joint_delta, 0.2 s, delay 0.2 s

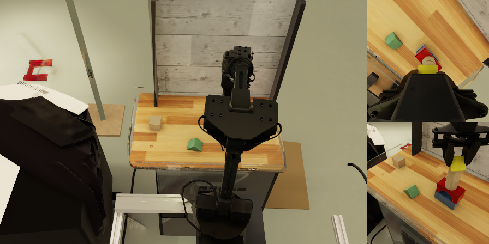R joints -6 -3 25 2 68 -53, 267 -36 136, 1 -1 -100, 71 -71 1, 28. Camera -298 70 809, 60 2 -80, 2 -100 0

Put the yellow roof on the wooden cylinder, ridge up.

R500513494501498500472
